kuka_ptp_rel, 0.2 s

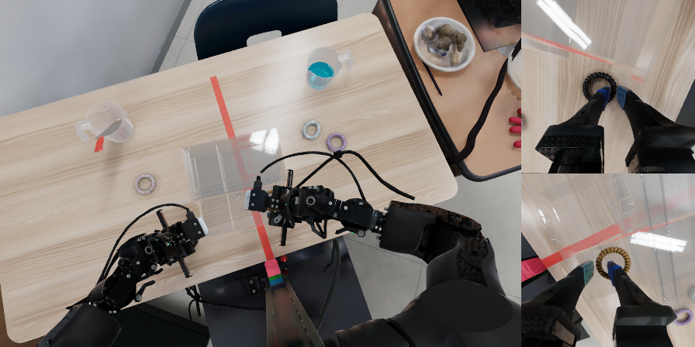R joints 21 35 -65 92 29 11 -49, 208 -45 55, 15 33 -93, 91 -40 0, 19. L joints -19 -49 64 75 -12 -33 15, 200 162 13, 9 -36 -93, -98 -19 -3, 10. Camera 152 -1 768, 20 -6 -98, -29 -96 0

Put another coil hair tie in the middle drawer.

R: PTP_REL {A1 0.11, A2 0.32, A3 0.15, A4 0.33, A5 0.25, A6 0.02, A7 -0.24}
R: GRIP(25.0)
L: PTP_REL {A1 -0.19, A2 -0.30, A3 -0.02, A4 0.47, A5 -0.18, A6 0.02, A7 0.24}
L: GRIP(0.0)
